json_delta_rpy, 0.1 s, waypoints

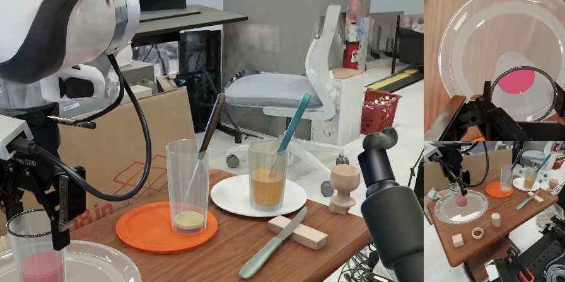R 639 195 91, 0 0 -100, 97 26 0, 68. Camera 72 489 434, 65 -68 -35, -72 -69 0

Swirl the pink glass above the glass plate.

{"arm": {"position": {"x": 0.3, "y": 0.4, "z": -0.5}, "rotation": {"roll": -0.3, "pitch": -0.3, "yaw": -0.1}, "grip": 0.60}}
